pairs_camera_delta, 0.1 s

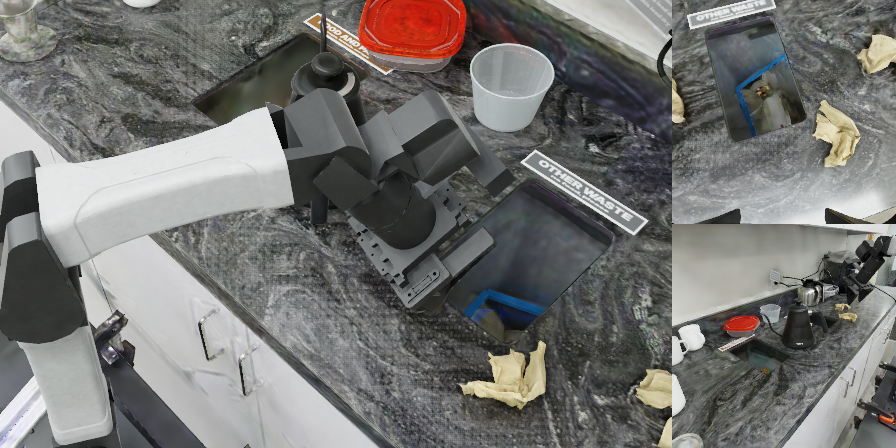R 76 57 851, 48 35 80, 47 67 -57, 74. Camera 841, 0 -63 -78

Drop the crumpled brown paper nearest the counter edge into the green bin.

position x=+26 y=+58 z=+14 rotation rx=-3.7 ry=-7.3 rz=+6.4
